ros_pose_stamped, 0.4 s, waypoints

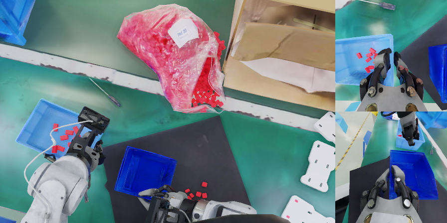R 245 54 57, 46 82 -33, 88 -45 11, 3. L 406 149 42, 49 -23 -84, -60 -79 -13, 5. Camera 201 -2 1025, 25 -5 -97, -20 -98 0
right_pose: {position: {x: 0.2449, y: 0.0545, z: 0.0572}, orientation: {x: -0.679, y: -0.453, z: -0.515, w: 0.261}}
right_gripper: {position: 0.0028}
left_pose: {position: {x: 0.4056, y: 0.1486, z: 0.0415}, orientation: {x: 0.902, y: -0.326, z: 0.282, w: 0.027}}
left_gripper: {position: 0.0050}

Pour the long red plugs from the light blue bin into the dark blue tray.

right_pose: {position: {x: 0.2453, y: 0.0546, z: 0.0552}, orientation: {x: -0.678, y: -0.456, z: -0.515, w: 0.259}}
right_gripper: {position: 0.0414}
left_pose: {position: {x: 0.4051, y: 0.1485, z: 0.0419}, orientation: {x: 0.903, y: -0.322, z: 0.283, w: 0.026}}
left_gripper: {position: 0.0000}
